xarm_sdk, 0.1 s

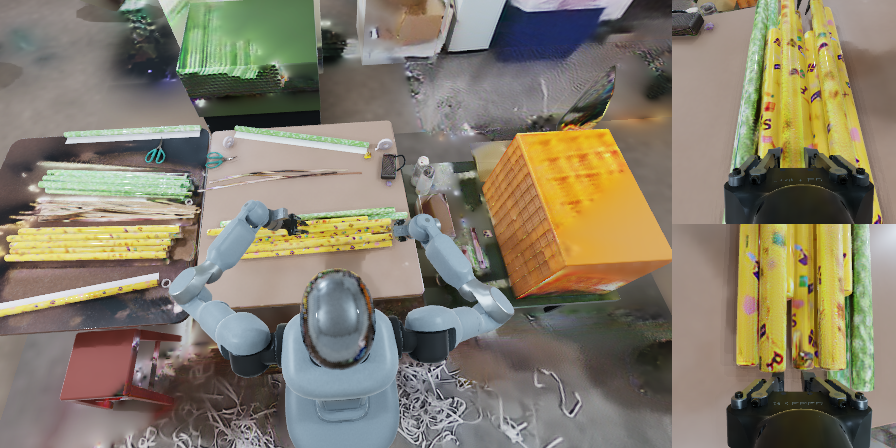R 526 -270 22, 41 20 -89, 91 3 42, 20. L 545 98 61, 16 -61 -78, -98 -3 -17, 27. Camera -141 5 1435, 45 -2 -89, -7 -100 -1
right.set_servo_cartesian([525.8, -270.5, 22.2, 154.5, -10.0, 96.4])
right.set_gripper_position(166)
left.set_servo_cartesian([545.4, 98.4, 61.2, -167.4, -37.2, -96.0])
left.set_gripper_position(228)

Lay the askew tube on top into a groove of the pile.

right.set_servo_cartesian([524.7, -268.6, 21.3, 154.7, -10.0, 96.3])
right.set_gripper_position(165)
left.set_servo_cartesian([545.4, 97.5, 55.5, -167.5, -37.2, -95.9])
left.set_gripper_position(124)
